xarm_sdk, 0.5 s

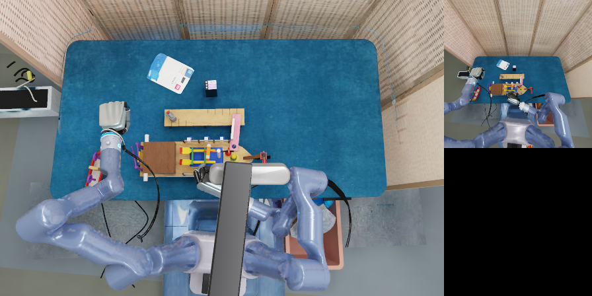R 302 58 246, 84 7 -53, -6 100 4, 27, tips -33 84 130, -32 134 132, -28 83 92, -42 84 79, -72 98 93. L 436 346 289, 5 -29 -95, 99 15 0, 0, tips 14 90 118, 11 114 118, 15 85 84, 29 85 71, 58 99 87. Camera 167 9 1422, 17 1 -99, 6 -100 0
right.set_servo_cartesian([302.3, 58.1, 246.3, 175.5, 57.7, 179.7])
right.set_gripper_position(256)
right.move_thumb(-33.0, 84.2, 129.5)
right.move_index(-31.6, 133.5, 131.7)
right.move_middle(-27.8, 83.4, 92.0)
right.move_ring(-41.9, 84.0, 78.5)
right.move_little(-71.8, 97.6, 92.7)
left.set_servo_cartesian([435.9, 346.0, 288.6, 179.7, 17.3, 98.8])
left.set_gripper_position(0)
left.move_thumb(13.7, 90.4, 117.8)
left.move_index(10.6, 113.7, 117.7)
left.move_middle(15.0, 85.1, 84.4)
left.move_ring(29.1, 85.0, 70.9)
left.move_little(57.8, 98.8, 87.2)

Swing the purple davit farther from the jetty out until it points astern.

right.set_servo_cartesian([343.5, -8.4, 287.8, 150.2, 34.6, 149.1])
right.set_gripper_position(312)
right.move_thumb(-32.8, 84.8, 129.2)
right.move_index(-31.6, 133.4, 131.7)
right.move_little(-71.6, 97.5, 92.5)
left.set_servo_cartesian([380.5, 356.9, 215.6, 182.7, -12.7, 106.7])
left.move_thumb(14.1, 89.5, 118.5)
